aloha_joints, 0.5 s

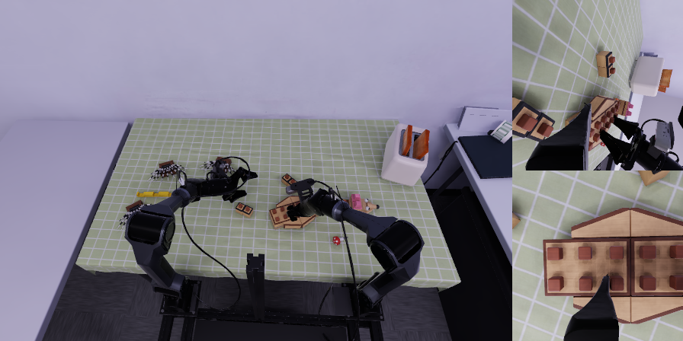R joints 36 91 -51 -11 33 25, 286 -116 64, 32 11 -94, 33 -94 1, 77. L joints -10 94 -48 -91 42 32, 353 85 139, 41 -76 -50, 25 -43 87, 91. Camera -195 18 1016, 57 4 -82, 3 -100 -2
[-0.166, 1.634, -0.833, -1.589, 0.730, 0.554, 0.91, 0.628, 1.597, -0.883, -0.183, 0.583, 0.435, 0.77]

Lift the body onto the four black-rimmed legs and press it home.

[-0.166, 1.634, -0.833, -1.589, 0.730, 0.554, 0.91, 0.525, 1.478, -0.979, -0.150, 0.807, 0.424, 0.36]
